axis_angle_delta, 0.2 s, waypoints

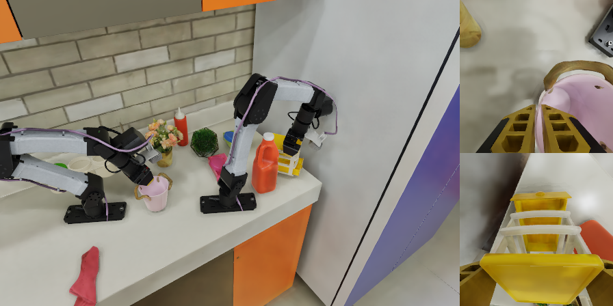R 163 -491 126, 12 16 -98, -87 49 -3, 91. L 64 44 90, 20 -44 -87, -81 -58 10, 6. Camera -742 -157 848, 77 -8 -63, -10 -99 1

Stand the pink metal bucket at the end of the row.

right position: 2.6 2.3 3.0; rotation: -0.28 -0.01 0.96 12.0; gripper: 7.0
left position: 1.4 2.9 4.5; rotation: -0.03 0.38 0.92 2.7; gripper: 0.0
